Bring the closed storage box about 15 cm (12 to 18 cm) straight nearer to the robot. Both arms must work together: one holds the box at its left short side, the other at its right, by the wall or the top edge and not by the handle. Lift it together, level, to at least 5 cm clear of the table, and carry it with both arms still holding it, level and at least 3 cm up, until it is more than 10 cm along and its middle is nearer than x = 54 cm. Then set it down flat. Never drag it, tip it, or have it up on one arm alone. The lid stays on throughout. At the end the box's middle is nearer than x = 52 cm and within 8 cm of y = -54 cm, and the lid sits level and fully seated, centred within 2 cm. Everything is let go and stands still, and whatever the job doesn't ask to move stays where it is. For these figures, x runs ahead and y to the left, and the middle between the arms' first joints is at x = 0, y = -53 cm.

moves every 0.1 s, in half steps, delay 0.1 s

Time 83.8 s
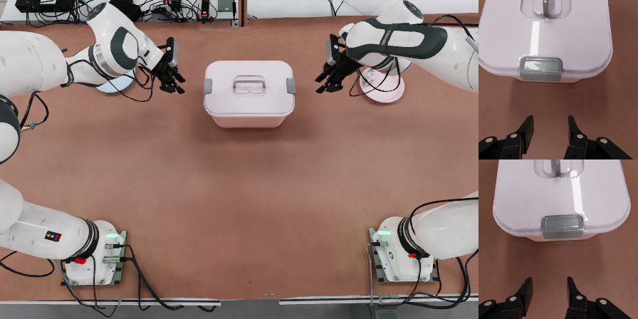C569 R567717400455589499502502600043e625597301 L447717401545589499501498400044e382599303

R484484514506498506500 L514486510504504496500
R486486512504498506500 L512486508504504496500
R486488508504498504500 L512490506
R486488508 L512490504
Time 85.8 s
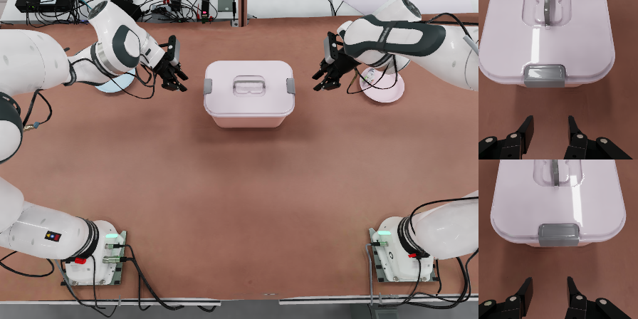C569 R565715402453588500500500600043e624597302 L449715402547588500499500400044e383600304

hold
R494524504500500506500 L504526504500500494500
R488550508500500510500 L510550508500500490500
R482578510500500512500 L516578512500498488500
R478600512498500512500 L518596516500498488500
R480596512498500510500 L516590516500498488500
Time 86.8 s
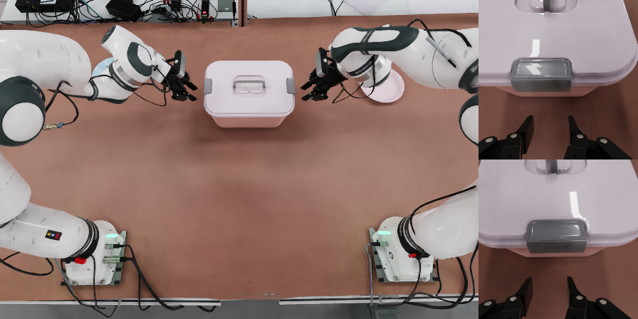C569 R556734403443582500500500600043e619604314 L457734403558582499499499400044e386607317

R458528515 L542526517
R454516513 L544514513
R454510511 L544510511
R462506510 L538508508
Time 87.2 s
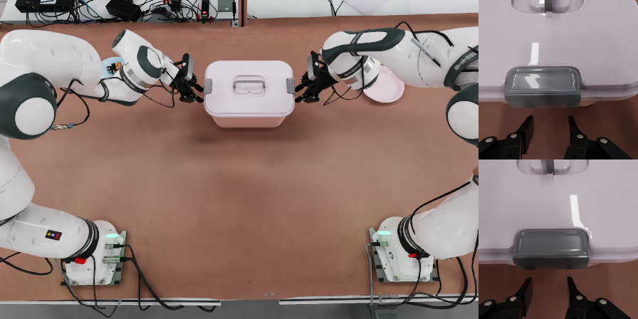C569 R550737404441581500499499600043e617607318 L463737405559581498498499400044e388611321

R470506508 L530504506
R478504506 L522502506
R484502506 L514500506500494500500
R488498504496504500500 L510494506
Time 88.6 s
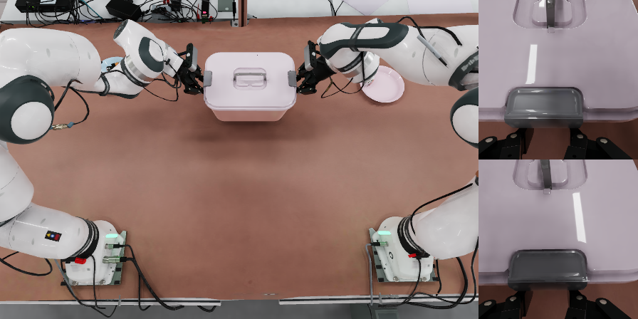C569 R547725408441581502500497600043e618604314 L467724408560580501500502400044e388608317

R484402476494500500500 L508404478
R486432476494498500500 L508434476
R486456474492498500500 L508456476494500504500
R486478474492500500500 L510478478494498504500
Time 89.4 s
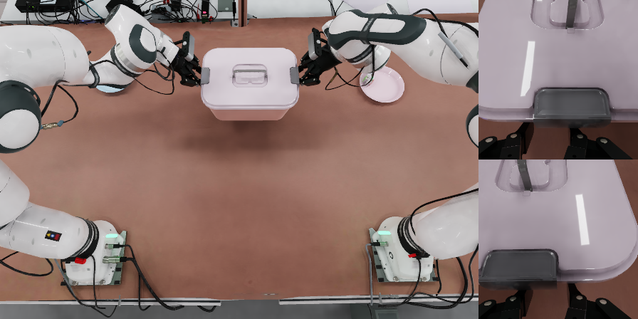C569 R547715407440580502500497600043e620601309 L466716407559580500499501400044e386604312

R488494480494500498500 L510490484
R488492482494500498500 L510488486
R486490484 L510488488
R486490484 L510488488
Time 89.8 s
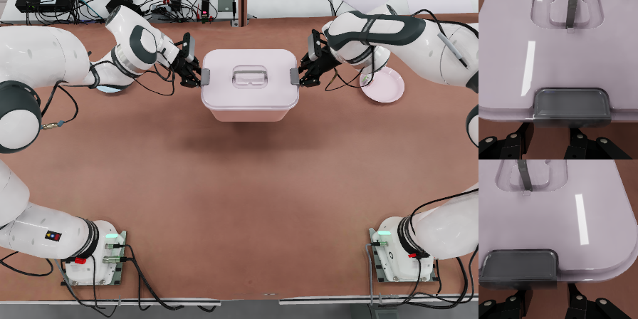C569 R547716407440580502500498600043e620601309 L466716407559581500499501400044e386604312

R486490484 L510488488
R486490484 L510488488
R486490484 L510488488
R486490484 L510486490
R486488484 L510486490
R486488484 L510484492
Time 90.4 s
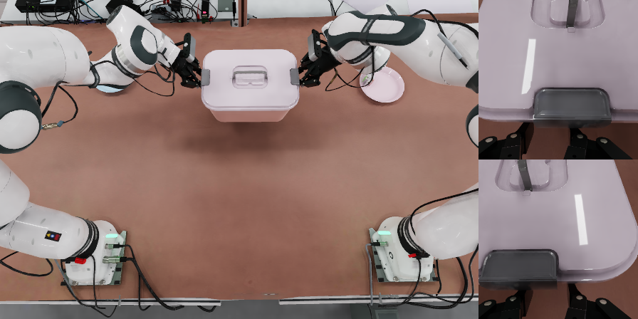C569 R547716407441580502500498600043e620601309 L466716407558581500500500400044e386604312

R486488484 L510484492
R486488484 L510484492
R486488474 L510484482
R486488464 L510484472
R487488440 L511484448
R485484418 L509484426
R485478396 L509482406
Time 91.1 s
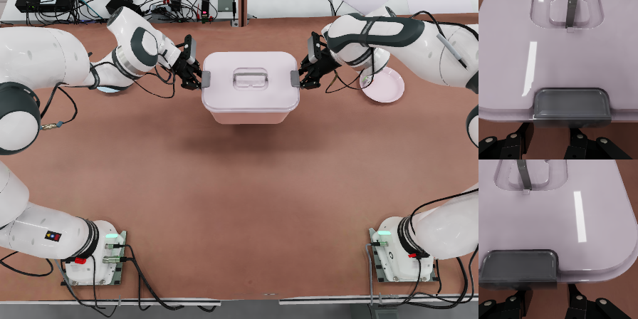C569 R547718403441581500499499600043e620600307 L467717403558582498499498400044e386603310

R488472384 L509480394
R485468400 L509478410
R485468396 L509478408506500496500
R485470394500504504500 L509480408506500496500
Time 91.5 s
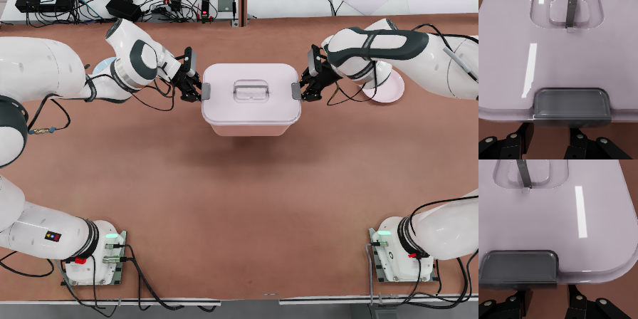C569 R548718390443582499498500600043e622597300 L467717390557582497500497400044e385599302

R483472410 L509484424506500496500
R483480408 L509492422508500496500
R483486406 L509498420508500496500
R483504414502502506500 L509514426508500496500
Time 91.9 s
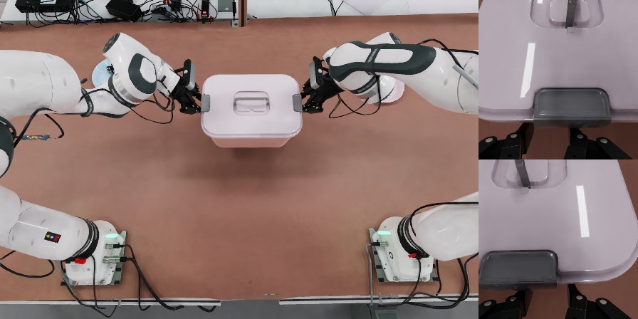C569 R548719379443582499500501600043e623595293 L467718378557582498500497400044e385596295

R483518420 L509528434506500496500
R485534440 L511542454506500496500
R485544458 L510552472506502496500
R484546476 L508554490506502496500
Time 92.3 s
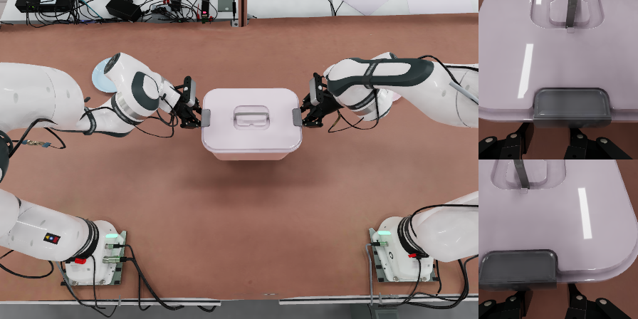C569 R548726370442581500500501600043e623594291 L467724369558582498500497400044e385596293

R484550490 L508558502
R484546498 L508556510
R484542502 L508550512
R484532508 L508542518
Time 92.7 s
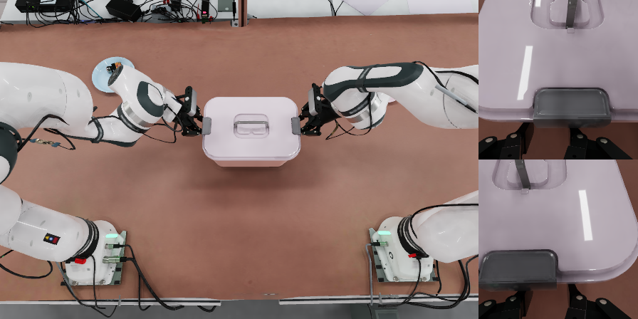C569 R548733367442581499500501600043e621596294 L467732367558581498500497400044e387597297

R484524512 L508534520
R486516512 L504526520
R492512512 L500522518
R506510510 L488516518
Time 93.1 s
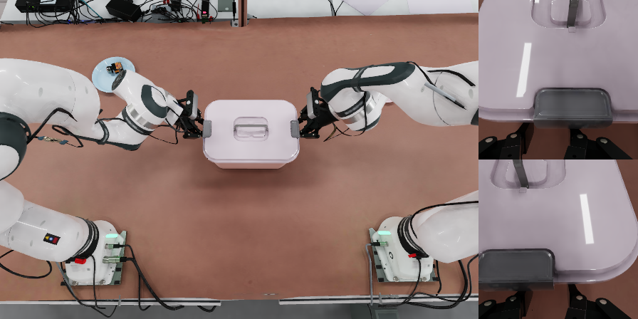C569 R548736367441581499500501600043e619597297 L467736367558581498500498400044e388599300

R520508508 L474514518
R540502509502500496512 L452508517504500504511
R562494509502500492512 L432502515504500508511
R574468505500500480529 L420474513504500520529
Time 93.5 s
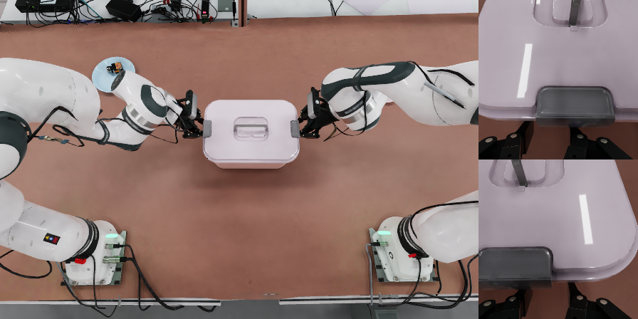C569 R549737368441581500500500600055e620596296 L466736368558581499500498400054e388598299

R580440499500500470518 L414446507504500530519
R566400491500502464533 L424406499502498538534
R554372483502504462520 L434380491504498538521
R544368477500504466516 L444378485504498536516
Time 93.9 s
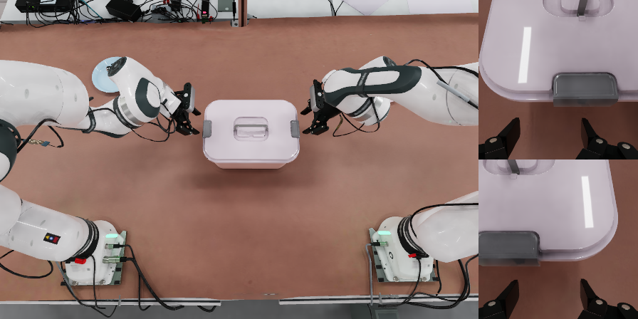C569 R555730371454589499498500600080e623595292 L460729371546589498499498400080e385596294

R540378475500504468500 L452386485504498532500
R540422479500504476500 L458428489502498522500
R536460488500504484500 L466464496502498512500
R532490494498504490500 L472496502500500506500
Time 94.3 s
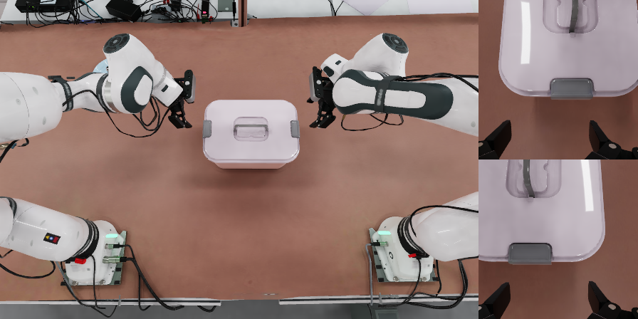C569 R557712368465594500498499600089e629592278 L457711369533594500500500400089e381593280

R532506498498504492500 L474510502
R530508498498504492500 L474512502
R528508498498504492500 L474512504
R526508496498502492500 L474512504
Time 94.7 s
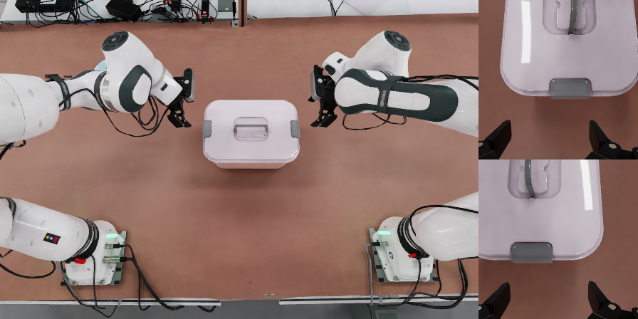C569 R557712369466594500499499600089e630592277 L457711369533594500500500400089e381593279

R526508496498502492500 L474512504
R526508496498502492500 L474512504
R526508496498504492500 L474512504
R526508496498504492500 L476510506
R522506496498504494500 L482508506
R520506496 L490504504
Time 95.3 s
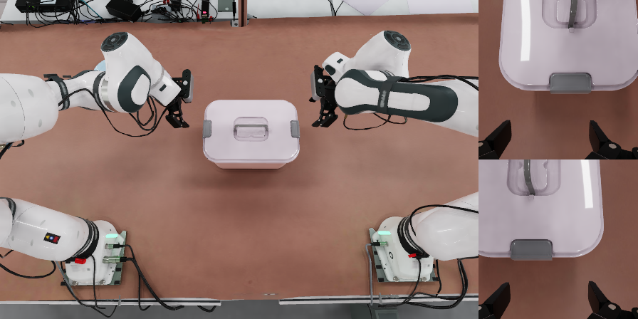C569 R558712369467594500499499600089e630592277 L455712369531595500500500400089e381593279

R518506496 L494502502
R518504496 L496502500
R518504496 L496502502
R518504496
R518504496
R518504496
R516504496
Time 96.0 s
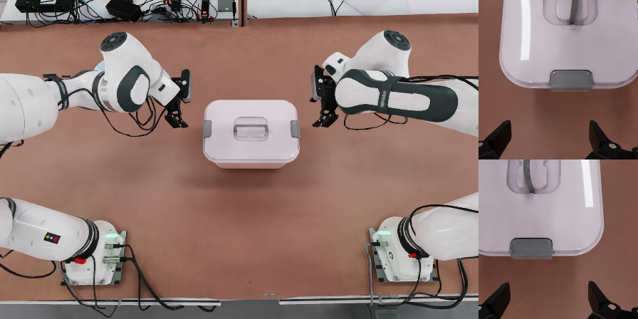C569 R559712369468595500500500600089e630592277 L454712369531595500500500400089e380593279

R510502496
R506500496
R502498496
R502496498
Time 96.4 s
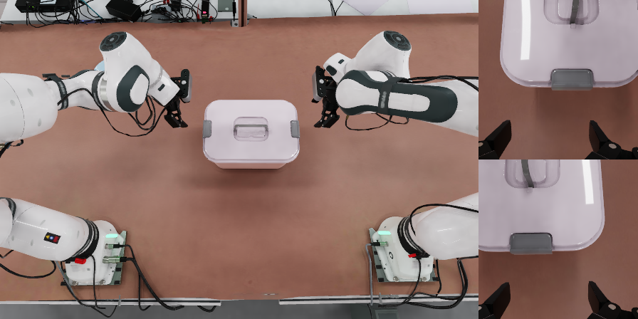C569 R560713368469595500500500600089e630592276 L454712369531595500500500400089e380593279

R502496498
R502496498
R502496498
R502496498
R502496498
R502496498
R502496498
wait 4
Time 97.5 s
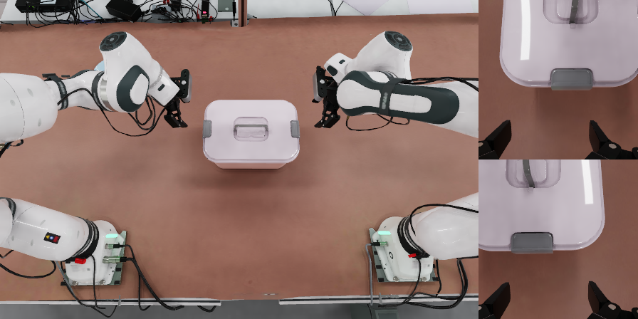C569 R561712368469595500500500600089e630592276 L454712369531595500499500400089e380593279

hold
hold
hold
hold
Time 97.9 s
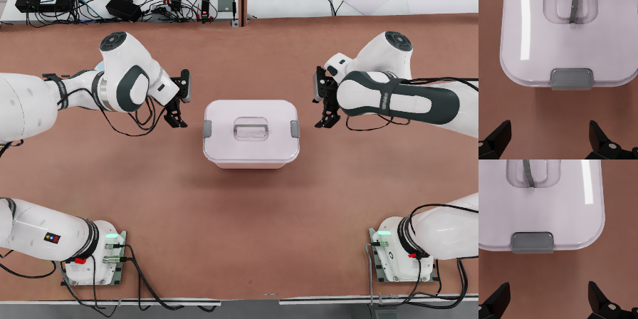C569 R561712368469595500500500600089e630592275 L454712369531595500499500400089e380593279

hold
hold
hold
hold
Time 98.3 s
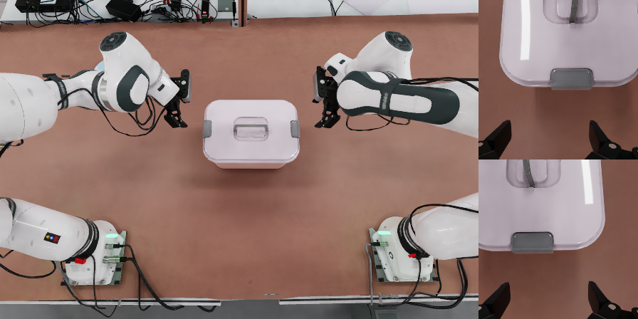C569 R561712368469595500500500600089e630592275 L454712369531595500499500400089e380593279

hold
hold
hold
hold
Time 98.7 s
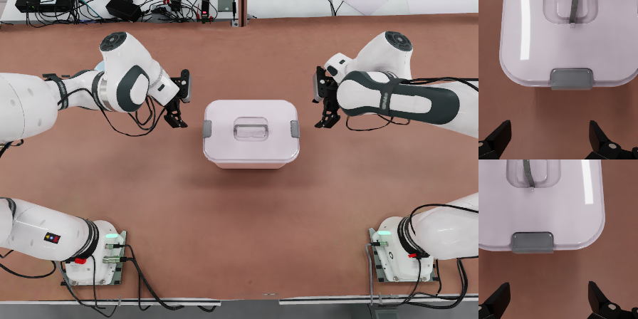C569 R561712368469595500500500600089e630592275 L454712369531595499499500400089e380593279

done
